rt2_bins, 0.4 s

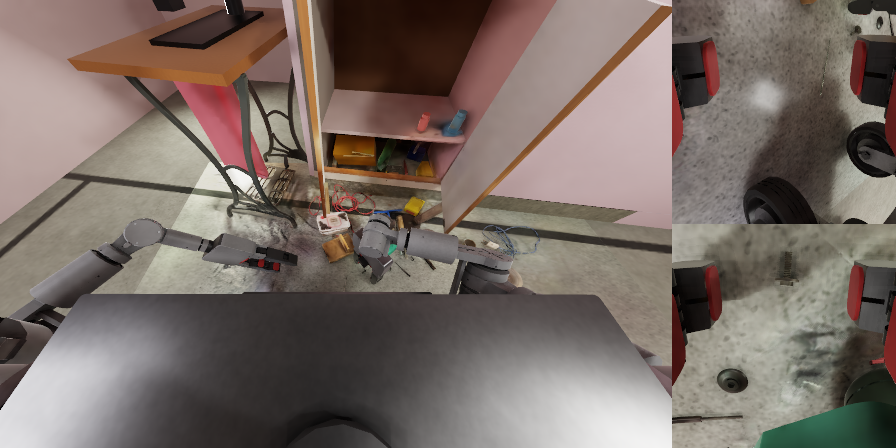R 449 -146 24, 3 -5 -100, 82 57 0, 106. L 426 223 158, 6 -69 -73, -6 -73 68, 106. Base. Camera 139 1 931, 54 0 -84, 0 -100 0

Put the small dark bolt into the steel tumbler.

0 127 127 124 128 128 129 0 128 128 128 128 128 128 0 128 128 128
